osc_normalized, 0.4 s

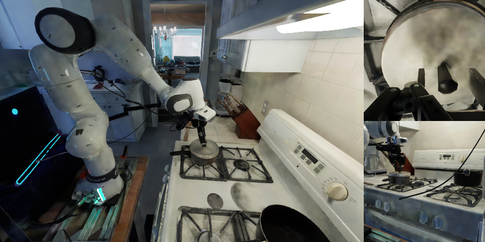R 473 140 124, 24 5 -97, 8 99 7, 48. Camera 348 -495 582, 1 89 -46, 100 -1 0

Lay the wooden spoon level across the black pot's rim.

[-0.110, 0.128, 0.227, 0.001, -0.014, 0.248, -0.16]
